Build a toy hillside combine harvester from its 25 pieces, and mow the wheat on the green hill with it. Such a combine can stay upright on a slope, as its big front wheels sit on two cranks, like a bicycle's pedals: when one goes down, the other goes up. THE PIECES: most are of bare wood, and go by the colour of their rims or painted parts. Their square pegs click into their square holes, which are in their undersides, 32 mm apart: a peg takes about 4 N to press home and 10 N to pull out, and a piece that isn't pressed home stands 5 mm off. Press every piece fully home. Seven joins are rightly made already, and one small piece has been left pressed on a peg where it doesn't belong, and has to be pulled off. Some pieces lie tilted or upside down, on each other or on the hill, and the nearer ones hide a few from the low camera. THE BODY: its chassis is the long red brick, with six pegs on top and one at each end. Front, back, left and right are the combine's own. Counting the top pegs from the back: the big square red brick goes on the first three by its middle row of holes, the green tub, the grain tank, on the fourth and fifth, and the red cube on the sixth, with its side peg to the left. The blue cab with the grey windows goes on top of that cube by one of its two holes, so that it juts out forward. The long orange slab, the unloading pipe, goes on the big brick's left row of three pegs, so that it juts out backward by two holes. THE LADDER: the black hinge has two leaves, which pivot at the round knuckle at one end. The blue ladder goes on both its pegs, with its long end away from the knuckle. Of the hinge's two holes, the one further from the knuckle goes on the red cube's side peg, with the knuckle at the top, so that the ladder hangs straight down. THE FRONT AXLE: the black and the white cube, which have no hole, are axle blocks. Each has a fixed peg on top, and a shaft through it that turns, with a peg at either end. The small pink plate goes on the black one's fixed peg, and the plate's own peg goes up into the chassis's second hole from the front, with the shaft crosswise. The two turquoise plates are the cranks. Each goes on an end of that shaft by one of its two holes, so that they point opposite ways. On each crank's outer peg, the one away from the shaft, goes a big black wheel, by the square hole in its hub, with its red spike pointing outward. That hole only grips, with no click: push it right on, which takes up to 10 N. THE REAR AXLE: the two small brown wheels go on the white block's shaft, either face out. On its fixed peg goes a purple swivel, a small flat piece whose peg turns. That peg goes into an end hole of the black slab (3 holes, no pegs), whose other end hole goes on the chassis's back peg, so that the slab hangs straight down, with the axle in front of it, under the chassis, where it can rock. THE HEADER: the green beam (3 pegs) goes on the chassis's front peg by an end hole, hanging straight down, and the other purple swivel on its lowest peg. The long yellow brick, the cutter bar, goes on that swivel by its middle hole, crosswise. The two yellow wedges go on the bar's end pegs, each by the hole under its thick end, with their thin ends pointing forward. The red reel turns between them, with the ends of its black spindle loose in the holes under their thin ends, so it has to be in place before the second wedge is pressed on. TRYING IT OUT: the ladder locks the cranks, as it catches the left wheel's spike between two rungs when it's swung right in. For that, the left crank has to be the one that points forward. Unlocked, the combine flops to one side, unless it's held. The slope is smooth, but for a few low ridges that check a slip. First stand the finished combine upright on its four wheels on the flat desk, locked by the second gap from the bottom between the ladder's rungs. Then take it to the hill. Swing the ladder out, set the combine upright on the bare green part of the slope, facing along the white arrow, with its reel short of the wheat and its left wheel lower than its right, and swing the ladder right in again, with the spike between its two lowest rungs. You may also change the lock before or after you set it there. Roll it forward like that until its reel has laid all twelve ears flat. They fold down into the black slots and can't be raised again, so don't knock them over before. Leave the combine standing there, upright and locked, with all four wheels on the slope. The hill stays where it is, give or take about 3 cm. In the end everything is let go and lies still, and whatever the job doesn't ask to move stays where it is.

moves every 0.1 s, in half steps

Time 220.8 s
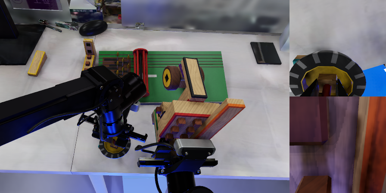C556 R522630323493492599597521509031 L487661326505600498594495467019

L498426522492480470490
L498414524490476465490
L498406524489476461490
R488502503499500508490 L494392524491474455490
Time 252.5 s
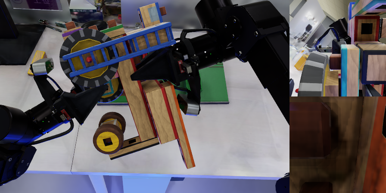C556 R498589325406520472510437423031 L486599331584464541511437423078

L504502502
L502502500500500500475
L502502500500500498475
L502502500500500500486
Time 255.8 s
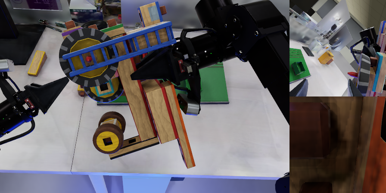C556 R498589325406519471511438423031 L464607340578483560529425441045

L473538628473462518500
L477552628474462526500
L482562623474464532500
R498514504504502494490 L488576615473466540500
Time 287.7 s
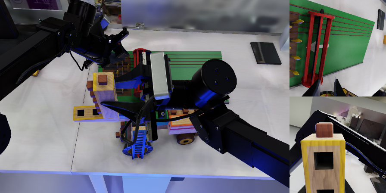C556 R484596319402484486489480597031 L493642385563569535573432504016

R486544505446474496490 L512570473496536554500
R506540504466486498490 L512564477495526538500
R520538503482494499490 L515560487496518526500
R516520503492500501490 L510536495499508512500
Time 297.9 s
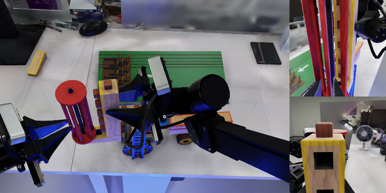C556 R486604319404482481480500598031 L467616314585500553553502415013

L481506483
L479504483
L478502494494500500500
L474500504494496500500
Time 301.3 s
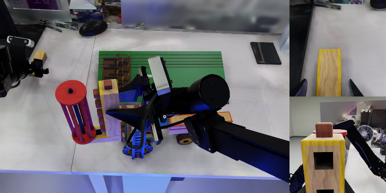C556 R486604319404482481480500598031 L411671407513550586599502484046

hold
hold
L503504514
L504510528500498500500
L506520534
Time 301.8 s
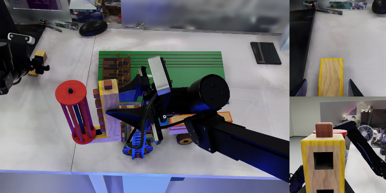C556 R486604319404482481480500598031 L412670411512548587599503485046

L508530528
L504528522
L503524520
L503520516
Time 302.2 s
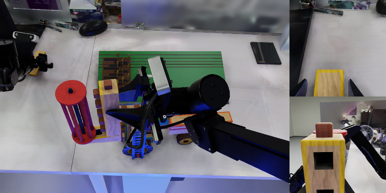C556 R486604319404482481480500598031 L412674416512549587599503485046

L505518510
L502516502
L502512500
L502510498496500498460
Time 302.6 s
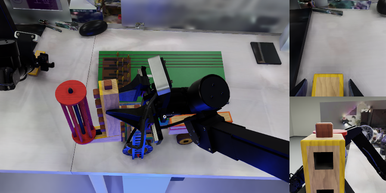C556 R486604319404482481480500598031 L413674417512549587599503485039

L502510498496500498460
L502510498496500500468
L502510496496500500469
L502510496498500500469
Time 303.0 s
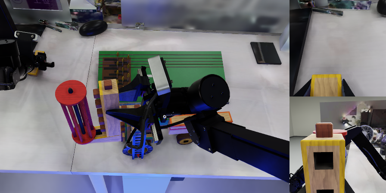C556 R486604319404482481480500598031 L413674417512549586599503485031

L502510498498500500469
L500508498
L500508498
L504490498
L506472498
L522454498498506498490
L538436501500512498490
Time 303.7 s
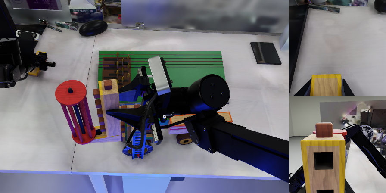C556 R486604319404482481480500598031 L415673416513553584599501484031

L556414504506520500490
L570404501508524499490
L584398492506528500490
L593394486506530500490
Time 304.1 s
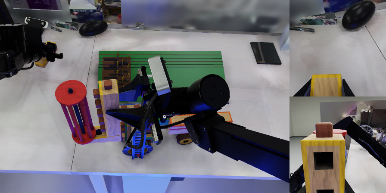C556 R486604319404482481480500598031 L428659415525553581596501470031

L601390475506532500490
L602388469506534500490
L599390459504534498490
L597390451504534498490
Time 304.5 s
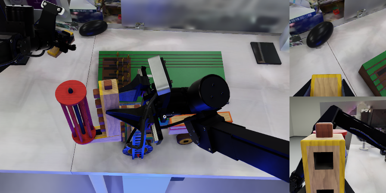C556 R486604319404482481480500598031 L448642409541552575588500452031

L594392439504534500490
L592394434504534500490
L585396426504534498490
L581398418504532498490
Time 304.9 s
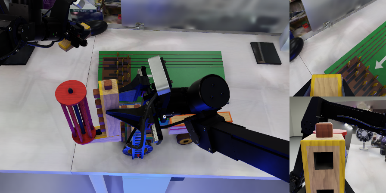C556 R486604319404482481480500598031 L465625396555553565576500435031

L574400411504532498490
L572400407504534498490
L565404399504534498490
L559408394504532498490
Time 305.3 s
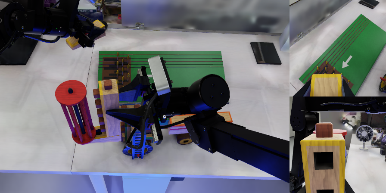C556 R486604319404482481480500598031 L478609379567553553562500422031

L552410388502532498490
L548412384502532496490
L540418379502532496490
L534420375502532496490
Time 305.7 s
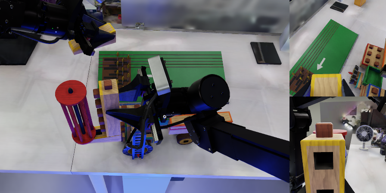C556 R486604319404482481480500598031 L486595358575553539546499411031

L525426374502532498490
L519432374502532498490
L512444383502528498490
L507452391502526496490
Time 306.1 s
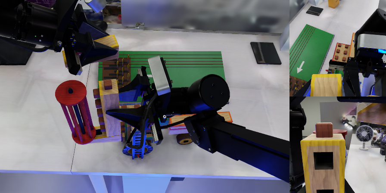C556 R486604319404482481480500598031 L490584336581553525530499405031

L504462408502522496490
L502470418502520496490
L500492442502514496490
L499510462502510496490
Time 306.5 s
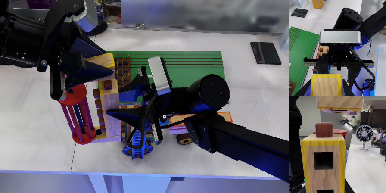C556 R486604319404482481480500598031 L489582323583554517522498402031

L503508482502506496490
L505496492506506494490
L504492494504504494490
L504494494504504496490
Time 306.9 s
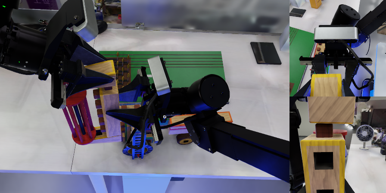C556 R486604319404482480480501598031 L490584322583553516520499402031

L504494494
L504494494
L502494494
L500494494
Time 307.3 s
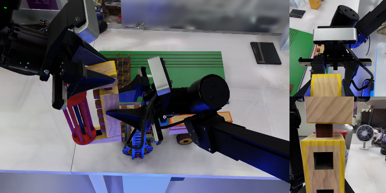C556 R486604319404482480480501598031 L490584322584552516519499402031

L500494494
L500494496
L500494496
L500494496
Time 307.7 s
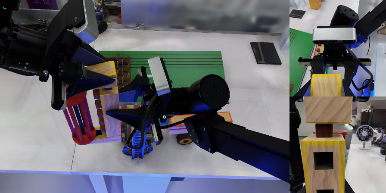C556 R486604319404482480480500598031 L490584321584552516519499402031

L500496498
hold
hold
hold
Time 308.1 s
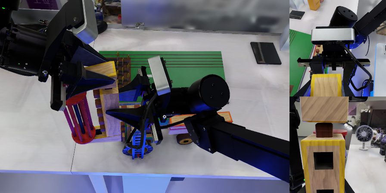C556 R486604320404482481480500598031 L490583321584552516519499402031

hold
L502498500
L502496498
L502496500
L504496500
L504496498
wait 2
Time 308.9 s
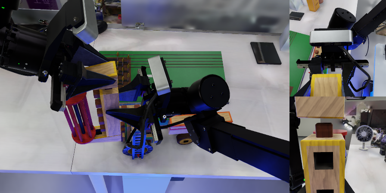C556 R486604319404482481480500598031 L491583320585551515518499402031

L500500502
L500502502
L500504502
L500506504
L500506502
L500506502
L500506502
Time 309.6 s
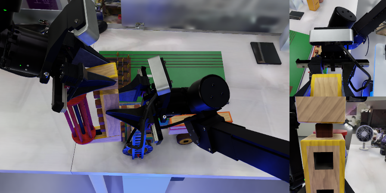C556 R486604319404482481480500598031 L491584321584551515518499402031

L500504502
hold
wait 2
L500504500
R498500500 L502508498502500500490
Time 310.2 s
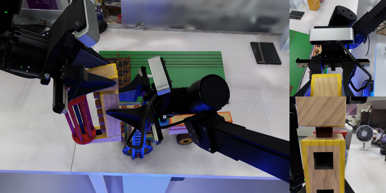C556 R486604319404482480480500598031 L491585321584551516519500402031

R500494500502500502490 L500512500500500496490
R500492500 L498512500
R500488500504502504490 L500514500498500500490
R500484500506502504490 L500520500500500506490
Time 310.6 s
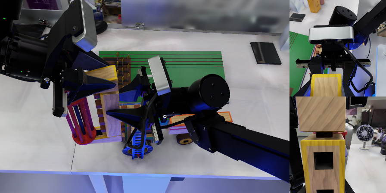C556 R486604319404483480480501598031 L491585320585549517519501402031

R500480500506502506490 L498524500497498512490
R500476500507504508490 L498528500491498515490
R502472500509504509490 L498532500485498515490
R502470500511504509490 L496536500481498513490
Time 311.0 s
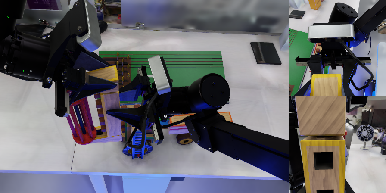C556 R486604320404483480479500598031 L491586321584552517519501402031

R502468500513506509490 L494538500480498507490
R500464498513506511490 L492542499480498505490
R502460498513506511490 L494544498486498505490
R502454498515506513490 L494544498490498507490
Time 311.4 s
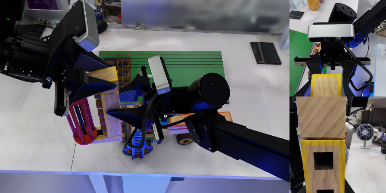C556 R486604320403483480479501598031 L491587321585550516519499402031

R502450498517506515490 L494546498491496513490
R504448498519506517490 L494548498489496519490
R504446498519508517490 L492554499484496523490
R504444498519508517490 L490558499478496528490
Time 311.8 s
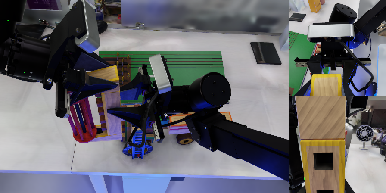C556 R486604320404483480480500598031 L491586321585550517519502402031

R502442496519508517490 L488564499474494526490
R504440496519508517490 L486568497470494524490
R504438496521508519490 L486570497469494518490
R500500500500500500490 L500500500500500500490
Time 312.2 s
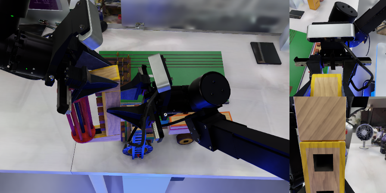C556 R486604320403483480480501598031 L491586322584551516519499402031

R500500500 L500500500500500500490
R500494498 L498510500
R500494498 L498510500
R500498498 L498508500
R500500498 L498504500
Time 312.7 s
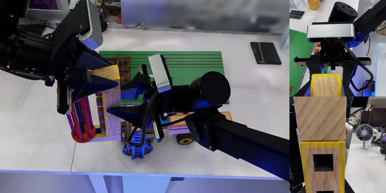C556 R486604320403483480480501598031 L492586322584551516519500402031

L498504500
L498506500
L498506500
L498506500
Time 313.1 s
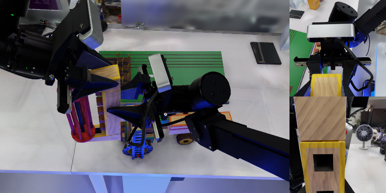C556 R486604320403483481480501598031 L492586322584552515518499402031

L498506500
L498506500
L498506500
L498504500
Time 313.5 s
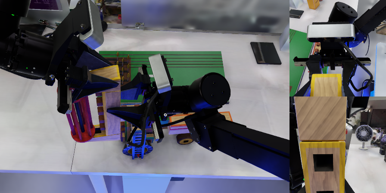C556 R486604320403482481480500598031 L492586321584552515518499402031

hold
L498504500
L498504500
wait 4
L500502500498500500519
L500502500500500500519
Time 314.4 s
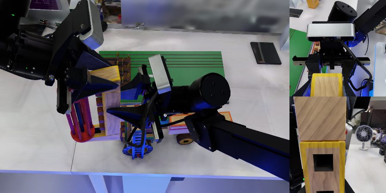C556 R486604320404482480480498598031 L491587321584553514519497402040

L500502502500500500515
R498502506492502499490 L504492502
R498502506492502499490 L504490500
R498502506494502498490 L504490500
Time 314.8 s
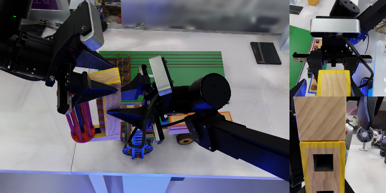C556 R486604320404483479479497598031 L491588322583554515519497402048

R498500506494502498490 L504492500
R498500504 L488486499
L472478496
L453468489
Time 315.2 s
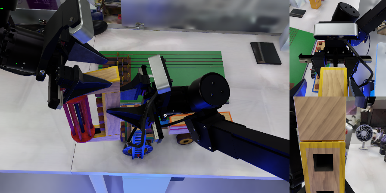C556 R486604320403483480480500598031 L487584322584552516520499402048

L445464484500502502500
L453448481510502495500
L467436480517502491500
L491462489532492498500
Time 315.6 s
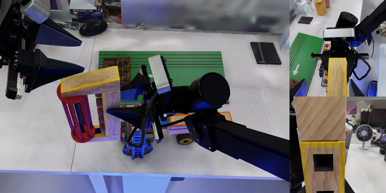C556 R486604320403483480480500598031 L480573320585547522521508403048

L508496493543480507500
R497492510490502499490 L507508512549464507500
R493486521482504497490 L500504522548454499500
R490480533468508496490 L489498519543450485500
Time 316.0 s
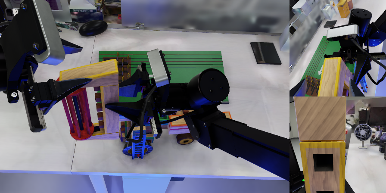C556 R485602323403482484482508598031 L481576318577539550538535414048

R491476541458508497490 L481494515540450475500
R490470553446510496490 L466492508534450464500
R488468561438512496490 L458492503529450454500
R487472569427516495490 L443500494522450442500
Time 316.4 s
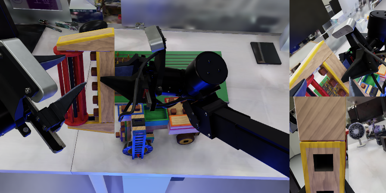C556 R483595333402481498490540591031 L476578317565510576567538437048

R487472569424516497490 L433508489516452437500
R491474569422516499490 L421524485507456431500
R492474565424516501490 L415538486501458426500
R496480558422514503490 L443524494499472452500
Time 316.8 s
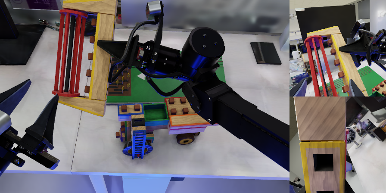C556 R482588346403484519500578563031 L463585313543485589590509458048

R498484552422514503490 L472502502498486478500
R497490542422512507490 L490496503501494492500
R496496534424512509490 L496502502
R494502522425508513490 L496504502
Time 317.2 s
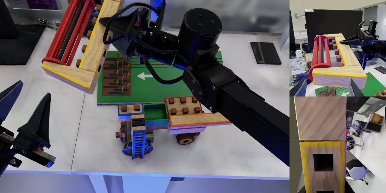C556 R482586354407493536500598518031 L461584314539481590592502461048

R491502515425508517490 L498504502
R486506503425506521490
R486508497427504523490
R481510487428500525490
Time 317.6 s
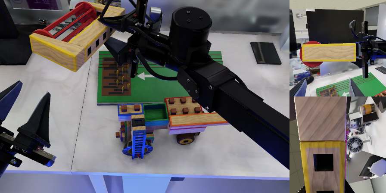C556 R480590356411503545488595470031 L461584314538481591592502462048

R481508479430500527490
R476510470432498531490 L505496512
R474512466432498531490 L512492523
R472516466432498531490 L520488535
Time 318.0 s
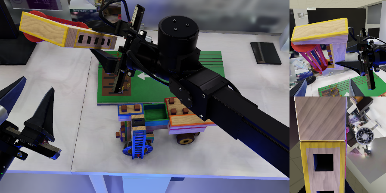C556 R476594352411508546472569433031 L462585317536483592593504464048

R474516466434498531490 L523484541
R480512469444498526490 L523482545502506498500
R482508475453498523490 L523480545502506496500
R491498483475498516490 L521482537502504496500
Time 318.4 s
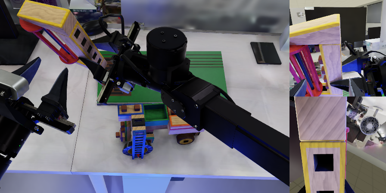C556 R472598347412512545462538416031 L466584327537484591593504463048

R495494488491496509490 L516484531502504496500
R497488492500494506490 L507486516502504496500
R497486492504494504490 L502486502502504496500
R495486492504494504490 L500488498
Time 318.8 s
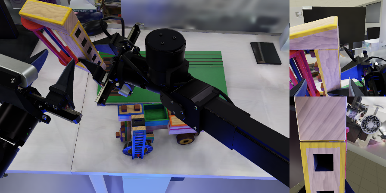C556 R472598347412513545461534415031 L468583330538484591593504462048

R495488492504494504490 L500492498
R497488492504494504490 L500492498
R498490496504496502490 L500492498
R500494498 L500494498
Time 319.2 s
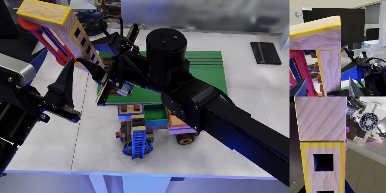C556 R472597346411511543462535414031 L468582330538483591592503462048

hold
hold
hold
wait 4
L507496514500498498500
